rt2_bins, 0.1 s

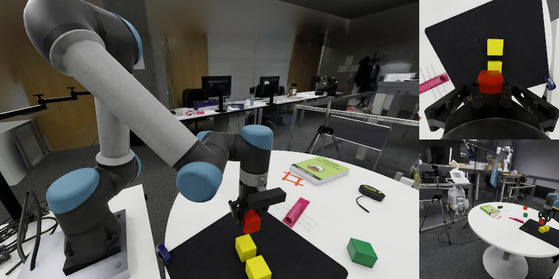R 440 -224 121, -1 0 -100, -98 20 1, 46. Camera 171 -492 541, 43 83 -37, 88 -47 -3

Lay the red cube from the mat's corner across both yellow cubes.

0 126 125 125 128 128 126 237
